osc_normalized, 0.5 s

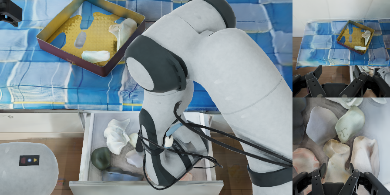R 298 -71 -230, 12 -4 -99, 97 -19 12, 68. L 347 338 344, 48 0 -88, 0 -100 0, 89. Camera -199 -3 851, 57 1 -82, 2 -100 0

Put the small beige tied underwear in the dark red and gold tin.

[0.003, 0.001, -0.007, -0.004, 0.006, -0.001, -0.44, 0.000, 0.000, 0.000, 0.000, 0.000, 0.000, -0.99]
